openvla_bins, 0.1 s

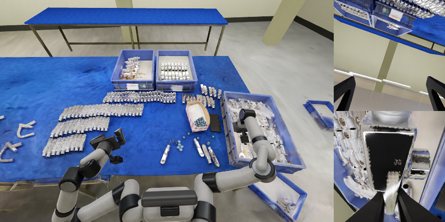R 520 131 964, 51 41 76, -86 20 47, 15. L -258 104 666, -5 -48 88, -94 33 13, 89. Camera 1013, 2 -63 -77

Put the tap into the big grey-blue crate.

134 129 131 128 123 127 0 128 128 128 128 128 128 253
